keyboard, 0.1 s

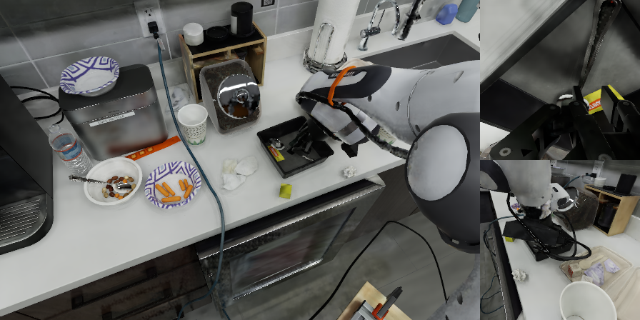R 159 722 583, -45 88 15, -33 0 -95, 26. Camera 759, 0 80 60, 100 0 0

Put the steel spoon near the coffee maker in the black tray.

> a8 r11 s3 q1 z14
